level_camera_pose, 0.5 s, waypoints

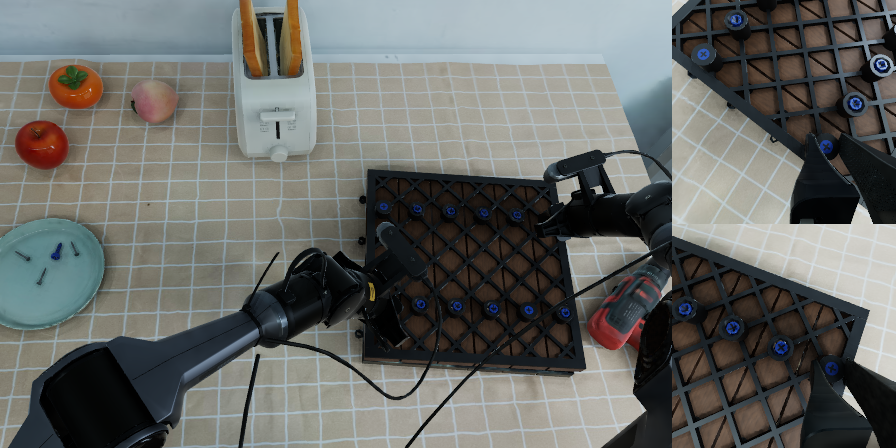R 394 780 443, -16 88 44, 94 -1 35, 26. L 121 782 300, 41 87 28, 57 -1 -82, 26. Camera 863, 6 88 47, 100 -7 0
R599695361484588544594499535026 L530695325541587528557499418026

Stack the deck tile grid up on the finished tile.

R599690362483587547594500535000 L531690326542586529557500418000
